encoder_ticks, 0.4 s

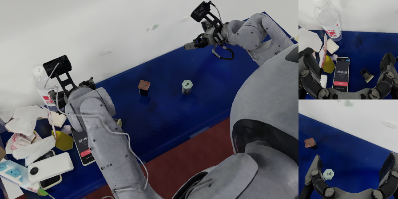R joints -88 -74 90 -127 -75 0 64, 461 -242 206, 82 12 -56, 17 -99 4, 120. L joints 69 -77 -84 -105 72 1 -61, 559 231 214, 80 -14 -58, -17 -99 1, 120. Camera 39 379 868, 41 -38 -83, -68 -73 0
1044,1205,3077,598,1193,2047,2773,120,2830,1175,1094,849,2868,2055,1351,120

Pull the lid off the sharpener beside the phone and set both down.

1014,1212,3076,604,1218,2007,2729,68,2829,1150,1115,846,2890,2113,1274,69
